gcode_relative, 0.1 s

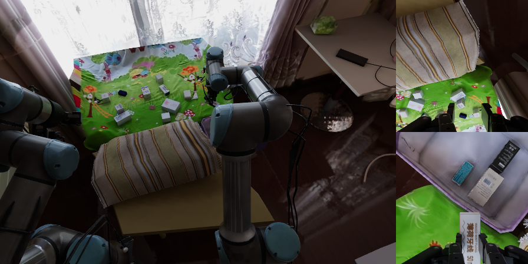R 725 -158 212, 0 0 -100, -80 60 0, 25. L 377 360 542, 45 0 -89, 2 100 1, 41. Camera -129 -37 1179, 57 -3 -82, -6 -100 -1

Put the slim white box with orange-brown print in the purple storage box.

T1 G91 G1 X-5.5 Y-16.9 Z1.0 A0.0 B0.0 C-4.4 S25.6
T2 G91 G1 X0.0 Y0.0 Z0.0 A0.0 B0.0 C0.0 S40.2
